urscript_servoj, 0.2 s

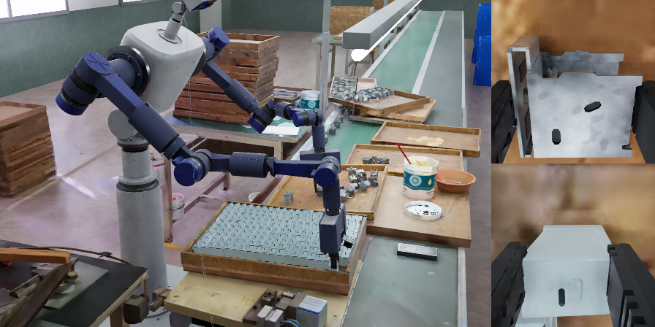R joints -13 92 82 -43 4 85 4, 763 -245 82, 10 1 -99, 5 -100 0, 26. L joints 19 70 -34 -85 -41 92 23, 575 322 55, 11 -1 -99, -94 -32 -10, 38. Base. Head 0 58. Camera 1051 -1615 876, -35 87 -34, 93 38 0
servoj([-0.2194, 1.6114, 1.4398, -0.7447, 0.0657, 1.4904, 0.0706]) # right
rq_move(174) # right
servoj([0.3255, 1.2191, -0.5995, -1.4920, -0.7147, 1.6090, 0.4022]) # left
rq_move(137) # left
set_base([0.000, 0.000, 0.0000])
set_head([-0.0006, 1.0112])

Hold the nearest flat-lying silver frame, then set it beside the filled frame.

servoj([-0.2219, 1.6113, 1.4393, -0.7572, 0.0676, 1.5049, 0.0706]) # right
rq_move(255) # right
servoj([0.3255, 1.2191, -0.5995, -1.4934, -0.7147, 1.6103, 0.4022]) # left
rq_move(255) # left
set_base([0.000, 0.000, -0.0002])
